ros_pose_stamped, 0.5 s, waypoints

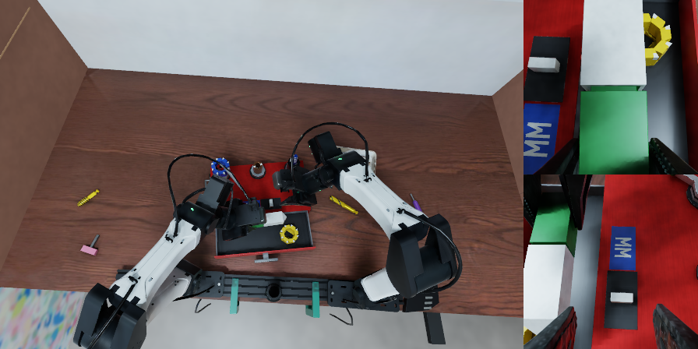R 247 1 147, -16 70 -70, 98 21 -2, 46. L 174 84 107, 12 -61 -78, -98 -21 2, 30. Camera -15 52 931, 38 1 -92, 7 -100 1
right_pose: {position: {x: 0.2472, y: 0.0011, z: 0.1470}, orientation: {x: -0.584, y: -0.713, z: -0.236, w: 0.306}}
right_gripper: {position: 0.0461}
left_pose: {position: {x: 0.1739, y: 0.0842, z: 0.1065}, orientation: {x: 0.737, y: -0.591, z: 0.251, w: 0.212}}
left_gripper: {position: 0.0300}

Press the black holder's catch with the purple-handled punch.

right_pose: {position: {x: 0.2501, y: -0.0099, z: 0.1513}, orientation: {x: -0.586, y: -0.715, z: -0.244, w: 0.292}}
right_gripper: {position: 0.0463}
left_pose: {position: {x: 0.1581, y: 0.0913, z: 0.0775}, orientation: {x: 0.781, y: -0.561, z: 0.214, w: 0.175}}
left_gripper: {position: 0.0000}
